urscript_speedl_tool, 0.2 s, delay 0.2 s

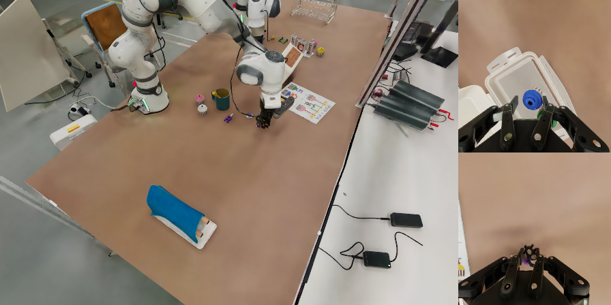R 151 804 750, 1 100 -1, -67 0 -74, 34. L 144 814 1260, 5 99 -9, -50 11 86, 61. Camera 858, -2 81 59, 100 3 0

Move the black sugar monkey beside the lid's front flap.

speedl(in_tool([-0.059, -0.062, -0.029, 0.00, 0.01, -0.28]), a=5) # right
rq_move(157) # right
speedl(in_tool([-0.047, -0.016, -0.079, 0.00, 0.00, 0.00]), a=5) # left
rq_move(81) # left
